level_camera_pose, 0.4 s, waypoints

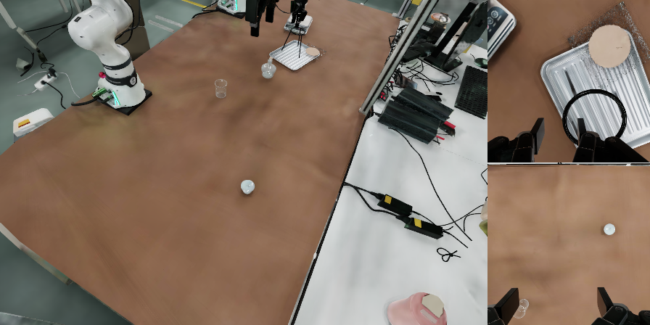R 76 371 710, 8 99 -6, -47 -1 -88, 88. L 335 719 1463, 0 100 -1, 35 -1 -94, 42. Camera 869, 6 82 58, 100 -7 0
R519593428508599494453499412088 L584680616500600499535499406042

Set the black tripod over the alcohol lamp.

L584687615499600500534500406042
